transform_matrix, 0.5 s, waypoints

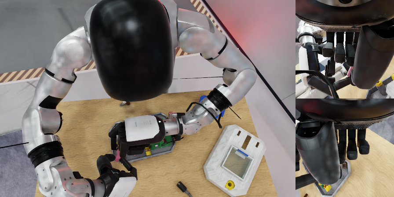R 231 -97 285, -73 -15 -66, 35 76 -55, 15, tips 5 98 210, -9 158 198, -14 78 131, -32 80 122, -51 87 115. L 209 -77 306, 12 -44 -89, 32 87 -38, 33, tips -57 -94 195, -71 -173 185, -50 -79 119, -66 -79 108, -83 -84 96. Camera 295 -6 895, -39 5 -92, 13 99 0
right matrix: -0.587 0.347 -0.732 0.231 0.635 0.757 -0.151 -0.097 0.502 -0.553 -0.665 0.285; gripper: 0.015; thumb: 0.005 0.098 0.210; index: -0.009 0.158 0.198; middle: -0.014 0.078 0.131; ring: -0.032 0.080 0.122; little: -0.051 0.087 0.115
left matrix: -0.940 0.317 0.124 0.209 0.235 0.868 -0.438 -0.077 -0.247 -0.383 -0.890 0.306; gripper: 0.033; thumb: -0.057 -0.094 0.195; index: -0.071 -0.173 0.185; middle: -0.050 -0.079 0.119; ring: -0.066 -0.079 0.108; little: -0.083 -0.084 0.096

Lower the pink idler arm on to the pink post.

right matrix: -0.587 0.346 -0.732 0.231 0.635 0.757 -0.151 -0.097 0.502 -0.554 -0.665 0.285; gripper: 0.000
left matrix: -0.939 0.319 0.131 0.211 0.232 0.866 -0.443 -0.079 -0.254 -0.386 -0.887 0.303; gripper: 0.000; thumb: -0.058 -0.101 0.196; index: -0.070 -0.160 0.185
